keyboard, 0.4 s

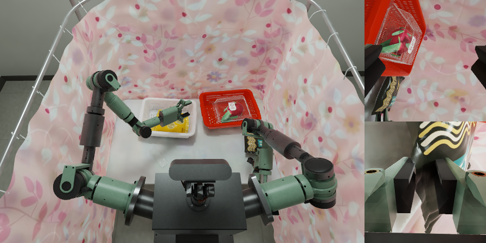R 416 1248 502, 30 51 81, 18 -86 48, 16. L 16 1069 708, 79 29 55, 11 -94 33, 73. Camera 1303, -2 87 50, 100 3 0

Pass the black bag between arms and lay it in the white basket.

R> a26 r47 s11 k5 e13 l4 x15 L> z2
